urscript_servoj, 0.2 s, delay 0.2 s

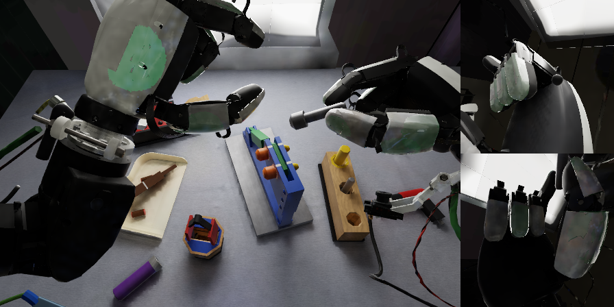R joints -52 -44 39 28 62 -7, 382 -80 271, 8 84 53, -100 7 4, 10, tips 47 89 67, 47 54 69, 23 73 8, 36 71 -7, 49 71 -22. L joints 37 -56 40 -13 -81 66, 402 11 316, 14 -98 -15, 61 -4 80, 34, tips 27 -103 76, 27 -41 79, 18 -73 13, 35 -70 1, 50 -70 -13. Camera 166 30 500, 57 2 -82, -2 -100 -4
servoj([-0.8997, -0.7685, 0.6823, 0.4913, 1.0899, -0.1204]) # right
rq_move(230) # right
set_thumb([0.047, 0.089, 0.067]) # right
set_index([0.047, 0.054, 0.069]) # right
set_middle([0.023, 0.073, 0.008]) # right
set_ring([0.036, 0.071, -0.007]) # right
set_little([0.049, 0.071, -0.022]) # right
servoj([0.6486, -0.9776, 0.6962, -0.2343, -1.4065, 1.1476]) # left
rq_move(163) # left
set_thumb([0.027, -0.103, 0.076]) # left
set_index([0.027, -0.041, 0.079]) # left
set_middle([0.018, -0.073, 0.013]) # left
set_ring([0.035, -0.070, 0.001]) # left
set_little([0.050, -0.070, -0.013]) # left

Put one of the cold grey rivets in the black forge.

servoj([-0.8745, -0.8298, 0.7085, 0.5158, 1.1288, -0.0422]) # right
rq_move(255) # right
rq_move(148) # left
